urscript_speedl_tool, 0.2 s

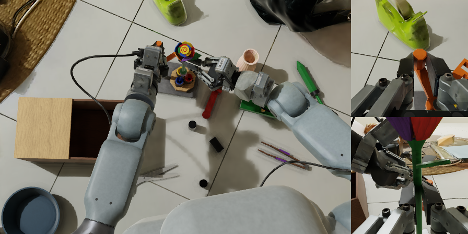R 19 1204 357, -89 17 42, 42 0 91, 9. L -46 1260 418, 17 56 81, 98 0 -21, 15. Camera 1435, 0 99 17, 100 0 0

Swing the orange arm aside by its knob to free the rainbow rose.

speedl(in_tool([0.000, 0.000, 0.000, 0.00, 0.00, 0.00]), a=5) # right
rq_move(255) # right
speedl(in_tool([-0.008, -0.024, -0.012, 0.29, 0.02, -0.23]), a=5) # left
rq_move(221) # left
